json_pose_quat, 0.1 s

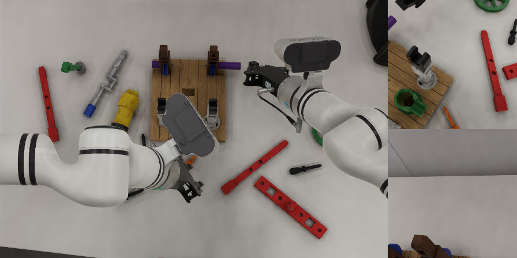R 505 -61 73, 57 42 -71, 31 -91 -29, 0. L 281 33 100, 15 -29 -94, -81 -59 5, 29. Camera 105 10 1018, 27 3 -96, 10 -99 0
{"right": {"position": [0.505, -0.061, 0.073], "rotation": [0.192, -0.919, -0.100, -0.328], "gripper": 0.000}, "left": {"position": [0.281, 0.033, 0.100], "rotation": [0.098, 0.881, -0.443, 0.134], "gripper": 0.029}}

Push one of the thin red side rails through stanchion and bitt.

{"right": {"position": [0.494, -0.051, 0.072], "rotation": [0.235, -0.918, -0.030, -0.318]}, "left": {"position": [0.263, 0.007, 0.095], "rotation": [0.054, 0.905, -0.412, 0.091], "gripper": 0.030}}
